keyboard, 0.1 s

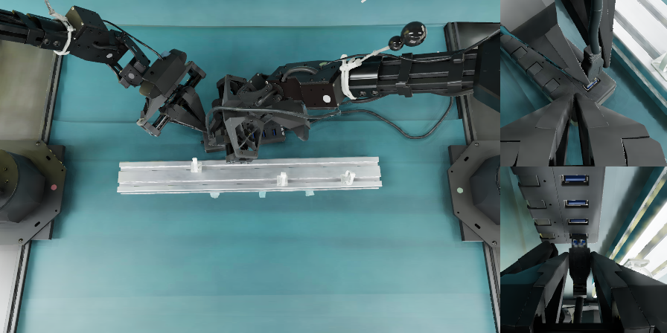R -72 626 234, -55 83 -8, 13 -1 -99, 15. L -97 638 260, 67 59 -46, -56 0 -83, 0. Camera 678, -1 96 27, 100 1 0

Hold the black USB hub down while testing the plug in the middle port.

R> d1 f5 x15 L> f3 s1
